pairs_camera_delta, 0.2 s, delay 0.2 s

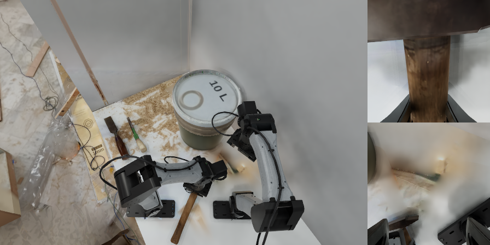R 227 107 848, 8 43 90, 75 57 -34, 70. L 52 289 942, -3 54 84, 91 37 -20, 28. Camera 982, 0 -51 -86

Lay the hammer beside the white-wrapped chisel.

R: position x=+0 y=+0 z=+0 grip=-1 | L: position x=+0 y=-34 z=-31 rotation rx=+1.1 ry=+1.2 rz=-0.6 grip=-28
